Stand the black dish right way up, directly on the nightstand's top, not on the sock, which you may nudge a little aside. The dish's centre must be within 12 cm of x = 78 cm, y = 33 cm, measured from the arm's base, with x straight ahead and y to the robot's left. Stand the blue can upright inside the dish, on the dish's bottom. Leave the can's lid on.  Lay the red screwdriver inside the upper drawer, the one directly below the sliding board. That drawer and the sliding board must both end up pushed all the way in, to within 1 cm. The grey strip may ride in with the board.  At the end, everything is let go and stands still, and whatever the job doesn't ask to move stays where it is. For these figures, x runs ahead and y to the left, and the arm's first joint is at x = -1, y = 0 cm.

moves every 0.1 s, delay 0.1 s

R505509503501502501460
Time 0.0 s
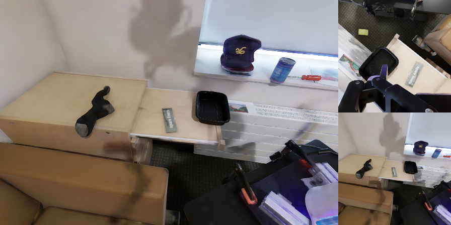C542 R533510351519597487415510447090e600441270

R509518507502505503460
R516530511504508505460
R522537513505511506468
R523536511505511507478
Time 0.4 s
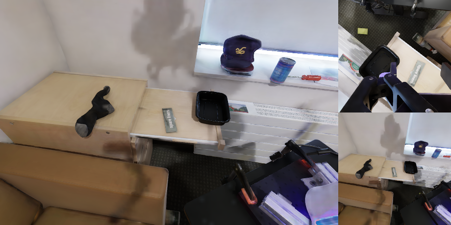C542 R535516353517598488414509450062e600441270

R523536509506512507488
R523536508506512508500
R522535507506512508500
R522536508506513508500
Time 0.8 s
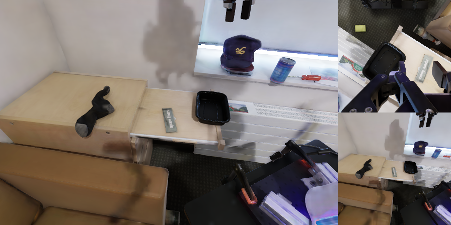C542 R541527358511599491409506459045e602441267

R523537509506513509500
R522536508506513508500
R522537509506513508500
R522537509506513508500
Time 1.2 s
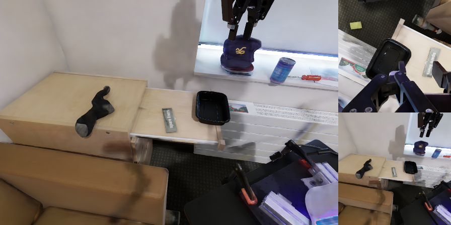C542 R547539362504600495405502469045e604442265

R521535509506513508500
R522535509506513508500
R522536510506513508500
R521534510506513508500
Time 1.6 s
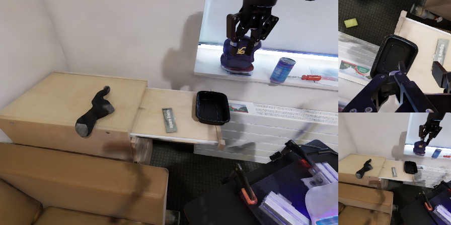C542 R553551366498600500402497479045e605442265

R521536511506513508500
R521538513505513508500
R520537513505512507500
R521539515505511507500
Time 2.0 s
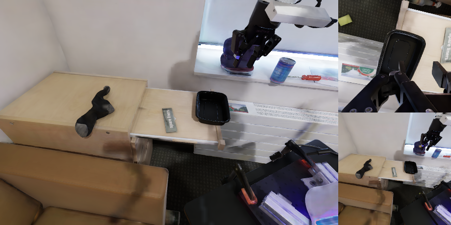C542 R559562369491599506401491490045e605442267

R522540516505511507500
R522539515505510506500
R523540516505510506500
R523541516505510506500
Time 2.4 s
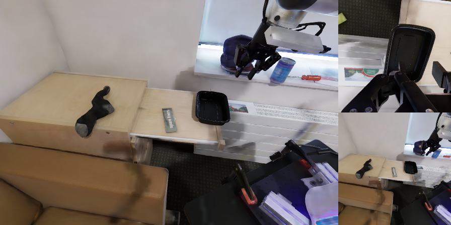C542 R565573373485598513401485502045e603441274

R521540516504509506500
R519537515504508505500
R517533514504506503500
R514527514504505502500
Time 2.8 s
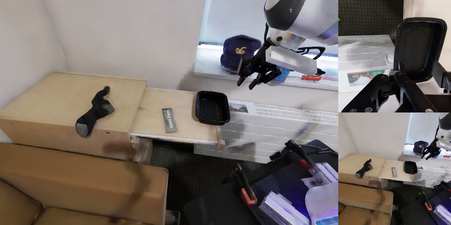C542 R572584376480596518403477512045e600441286

R511522515504504501500
R509517516503503501500
R507511515503502500500
R507509514
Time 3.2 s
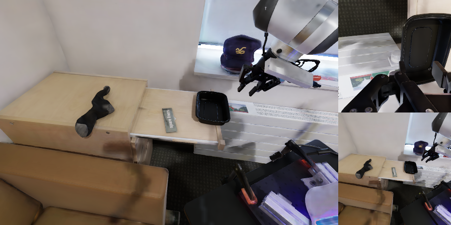C542 R574591378478595521405474516045e595443294

R507508512503501500500
R507508511503501500500
R507508510503502500500
R506508511
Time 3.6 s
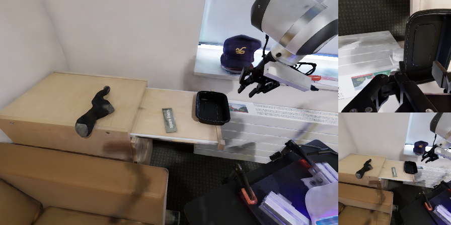C542 R576594379477595523405473517045e592444298

R505506510
R504504509
R503502508
R503500507
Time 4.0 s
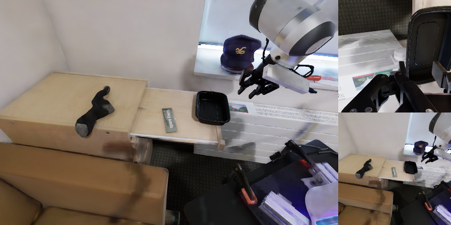C542 R577596380478595524405473518045e590445300

R502499507
R502499506
R502499506
R502499506
R502499506
R502499506
R503499505
R503499505
R503499505
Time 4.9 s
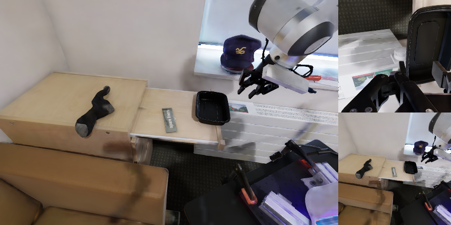C542 R577596381478594524405473518045e590445301

R503500504
R502500504
R502500504
R502499504
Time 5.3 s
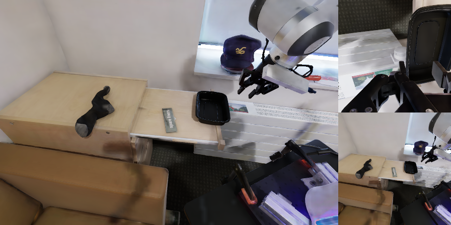C542 R577596381478594524405473518045e590445301

R502499504
R502499504
R502499504
R502499504
R502499504
R502500503
R502500502
hold
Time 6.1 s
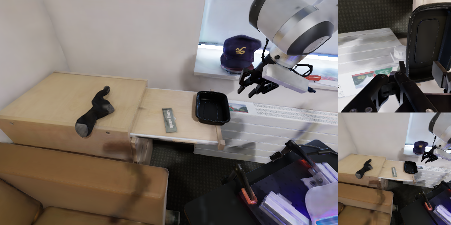C542 R577595382478594525405473518045e590445301

hold
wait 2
R499510504
R496520509
R493533514
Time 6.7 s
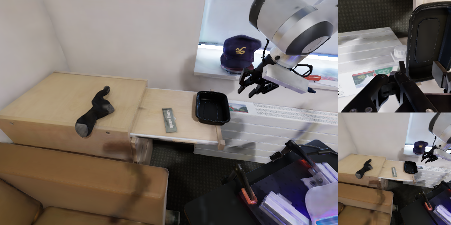C542 R577596382478594526405473518045e589446303

R489543518
R489540516
R488544518
R488546519
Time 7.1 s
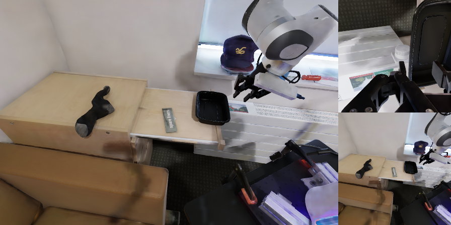C542 R576605386478594526405473518045e582451312

R490535515
R491531513
R491527511
R489525510
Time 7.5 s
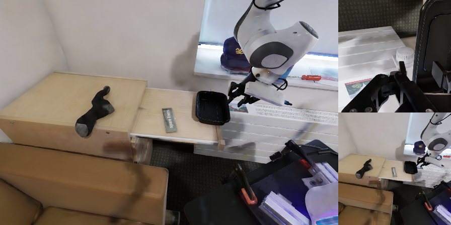C542 R574615390479595525405474518045e575459321

R489526509
R489526507
R489527507
R489527506
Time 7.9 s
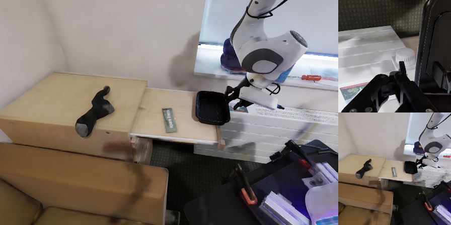C542 R573622392479594526405474518045e571464326

R489526506
R490519503499499502460
R492512501499499502460
R493505500500499502460
